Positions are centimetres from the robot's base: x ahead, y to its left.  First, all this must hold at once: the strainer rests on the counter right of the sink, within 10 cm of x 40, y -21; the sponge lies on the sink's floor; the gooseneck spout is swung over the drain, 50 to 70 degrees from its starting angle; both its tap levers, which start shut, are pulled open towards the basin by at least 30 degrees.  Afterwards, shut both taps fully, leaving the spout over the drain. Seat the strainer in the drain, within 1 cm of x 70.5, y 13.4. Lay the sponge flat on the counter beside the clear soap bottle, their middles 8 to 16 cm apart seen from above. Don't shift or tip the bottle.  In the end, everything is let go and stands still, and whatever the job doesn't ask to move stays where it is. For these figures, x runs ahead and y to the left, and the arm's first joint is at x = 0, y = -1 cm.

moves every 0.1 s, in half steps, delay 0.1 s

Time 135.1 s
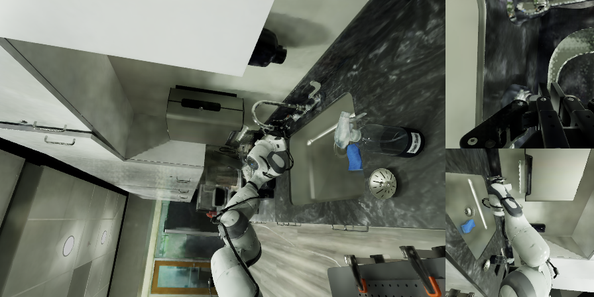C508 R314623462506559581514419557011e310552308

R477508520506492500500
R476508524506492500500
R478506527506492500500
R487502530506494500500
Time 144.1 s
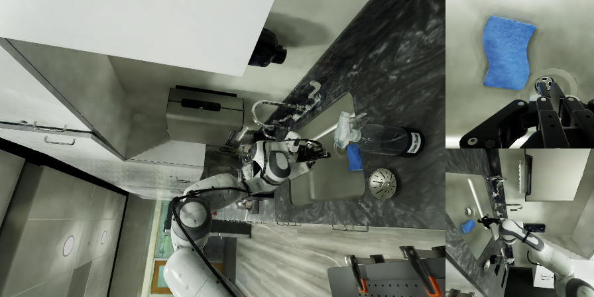C508 R336650392494599509404492526011e342506301

R567508477487498487500
R565508478487500487500
R565508478489500489500
R565510478489500489500
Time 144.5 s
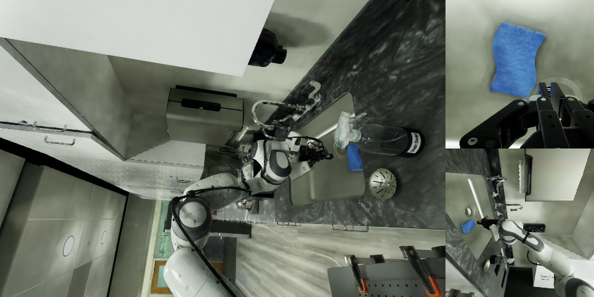C508 R337652389496600505402495521011e342506301

R562508481489502489500
R560506484490504490500
R557504489493506490500
R557504492493506490500
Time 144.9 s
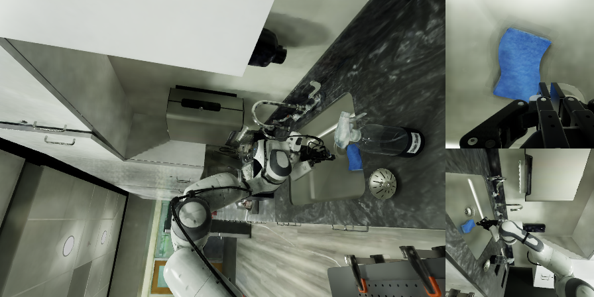C508 R338652387496600502402496519011e342506301

R557502492494508491500
R557502492494508491500
R547502496496508493500
R530500499497506494500
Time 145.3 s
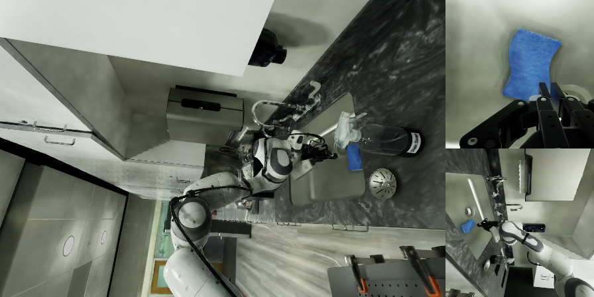C508 R343653386499600501402499519011e343506301

R510500502497506497500
R499500504
R494500506
R496500507
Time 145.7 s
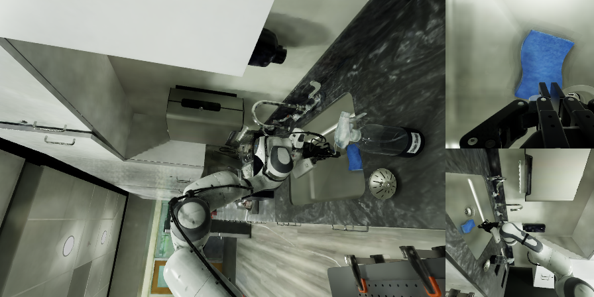C508 R346652386501600499402501522011e343506301

R494502506
R496502504
R497504503
R499504501
